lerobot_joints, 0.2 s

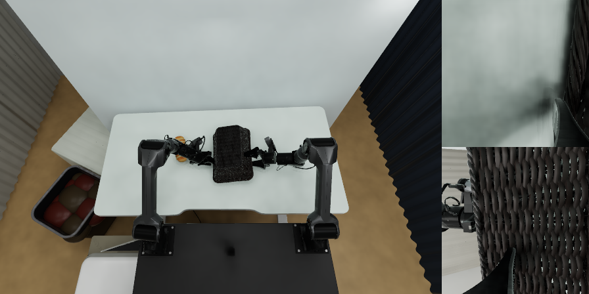R joints -1 144 -61 97 66 -81, 368 -93 68, 16 90 -41, -7 -40 -91, 93. L joints -8 142 -76 -68 48 50, 373 99 26, -1 -71 -70, -1 -70 71, 23. Camera -145 36 1144, 47 1 -88, -1 -100 -1
{"right_j1.pos": -1.1, "right_j2.pos": 143.9, "right_j3.pos": -60.6, "right_j4.pos": 97.2, "right_j5.pos": 65.8, "right_j6.pos": -81.0, "right_grip.pos": 93, "left_j1.pos": -7.6, "left_j2.pos": 142.1, "left_j3.pos": -75.7, "left_j4.pos": -68.0, "left_j5.pos": 48.3, "left_j6.pos": 50.2, "left_grip.pos": 23}

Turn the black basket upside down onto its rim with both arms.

{"right_j1.pos": 1.2, "right_j2.pos": 143.6, "right_j3.pos": -61.4, "right_j4.pos": 97.1, "right_j5.pos": 70.3, "right_j6.pos": -77.4, "right_grip.pos": 88, "left_j1.pos": -7.2, "left_j2.pos": 141.9, "left_j3.pos": -74.3, "left_j4.pos": -70.8, "left_j5.pos": 52.5, "left_j6.pos": 51.3, "left_grip.pos": 63}
